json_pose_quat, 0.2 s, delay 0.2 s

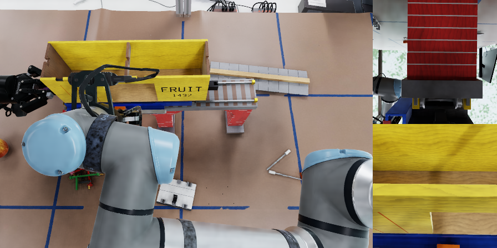R 421 149 247, 50 1 -87, 2 -100 0, 35. L 503 316 233, 2 -100 0, 100 2 0, 21. Camera 188 -17 806, 35 -1 -94, -1 -100 1
{"right": {"position": [0.421, 0.149, 0.247], "rotation": [0.003, -0.966, -0.011, -0.259], "gripper": 0.035}, "left": {"position": [0.503, 0.316, 0.233], "rotation": [0.505, 0.492, 0.506, -0.497], "gripper": 0.021}}

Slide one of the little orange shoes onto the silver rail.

{"right": {"position": [0.416, 0.148, 0.256], "rotation": [0.004, -0.966, -0.010, -0.259], "gripper": 0.037}, "left": {"gripper": 0.000}}
